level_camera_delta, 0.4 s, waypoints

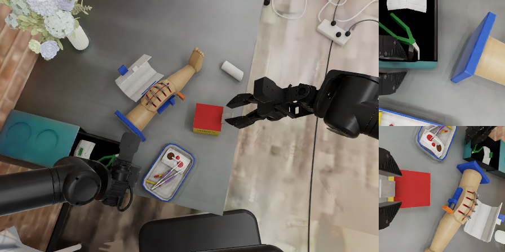R 130 776 280, -64 77 9, 14 0 99, 44. L -208 866 129, -21 94 27, 93 28 -25, 18. Camera 901, 0 96 29, 100 0 0

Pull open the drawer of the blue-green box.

R500500500500500500501 L520500494500501499499
